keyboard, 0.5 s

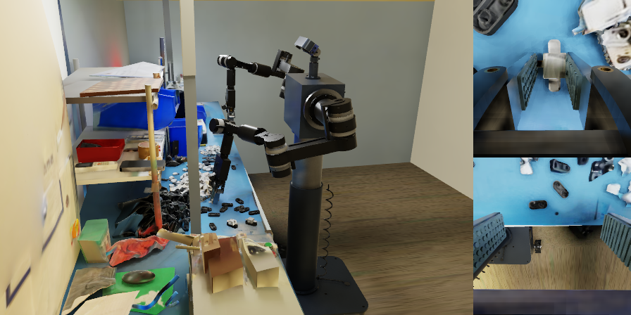R -35 624 2215, -2 100 -1, -11 1 99, 84. L -103 838 1735, -22 97 -8, -35 0 94, 27. Camera 857, 0 34 94, 100 0 0

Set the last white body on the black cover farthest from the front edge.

L> d2 r38 s17 q7 x7
